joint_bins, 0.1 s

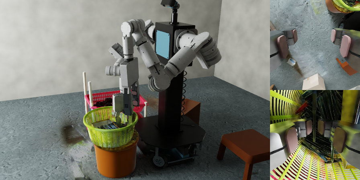R joints -38 106 20 -50 43 88 -35, 385 14 331, 0 0 -100, 100 7 0, 26. L joints -144 -81 114 -107 -54 149 -14, 459 415 673, -5 1 -100, -69 -73 3, 102. Camera 901 1675 1273, -32 -88 -34, -94 34 0

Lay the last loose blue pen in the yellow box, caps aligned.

128 128 128 129 128 128 128 34 128 128 128 128 128 128 128 255
